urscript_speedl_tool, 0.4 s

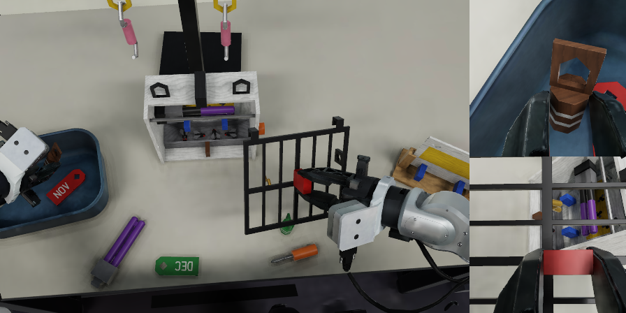R 96 536 202, -81 41 42, -2 -73 68, 24. L -307 643 283, 32 71 63, 70 26 -66, 20. Camera 709, 0 91 41, 100 0 0

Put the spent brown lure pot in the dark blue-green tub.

speedl(in_tool([-0.085, 0.016, -0.014, 0.25, -0.35, 0.47]), a=5) # right
rq_move(255) # right
speedl(in_tool([-0.045, 0.019, 0.049, 0.00, 0.00, 0.00]), a=5) # left
rq_move(255) # left
